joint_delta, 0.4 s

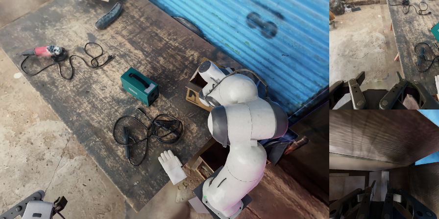R joints -1 12 -36 -132 -43 135 58, 350 -683 159, -33 -50 -80, -79 -33 53, 31. L joints 5 -65 4 -162 1 125 8, 348 330 401, 48 0 -88, 0 -100 0, 85. Camera 86 7 1222, 35 -27 -90, -60 -80 0

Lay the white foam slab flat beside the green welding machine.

R496528502504501523509501 L500500500500500500500499
